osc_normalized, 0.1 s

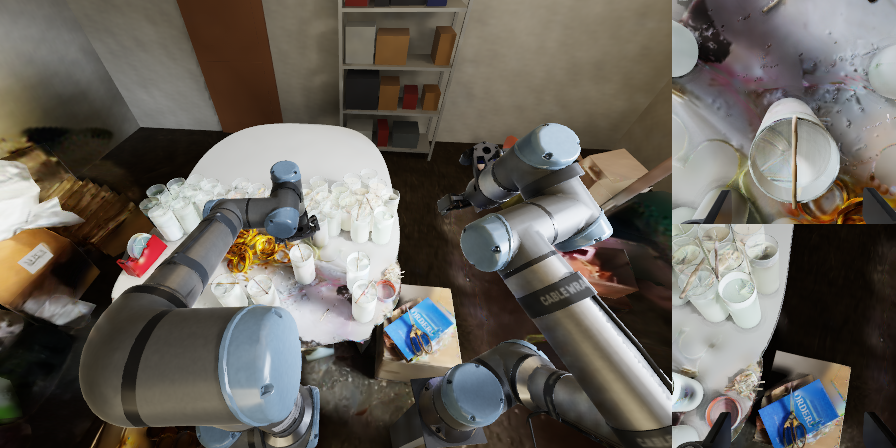R 376 -329 419, 45 1 -89, 2 -100 0, 88. L 476 123 210, 7 1 -100, -29 96 -1, 88. Camera -109 21 925, 68 -3 -73, -7 -100 -2

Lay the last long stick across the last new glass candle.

[0.000, 0.000, 0.000, 0.000, 0.000, 0.000, -1.00, 0.000, 0.000, 0.010, 0.000, 0.000, 0.000, -1.00]
